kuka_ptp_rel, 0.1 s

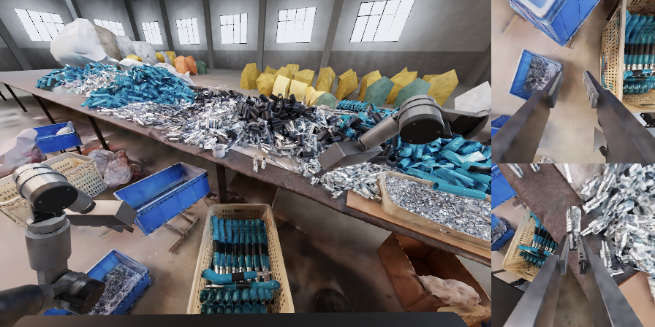R joints 27 54 -14 -97 -82 -64 -139, 600 -270 81, 41 27 -87, 36 -92 -11, 10. L joints -121 -83 108 -135 -19 145 -32, 474 394 -54, 28 0 -96, 0 -100 0, 27. Torso joints 156. Base. Camera 137 0 441, 83 -1 -56, -1 -100 1

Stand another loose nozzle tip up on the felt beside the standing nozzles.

R: PTP_REL {A1 -0.03, A2 -0.07, A3 0.15, A4 0.44, A5 0.18, A6 -0.05, A7 0.28}
R: GRIP(0.0)
L: GRIP(27.6)
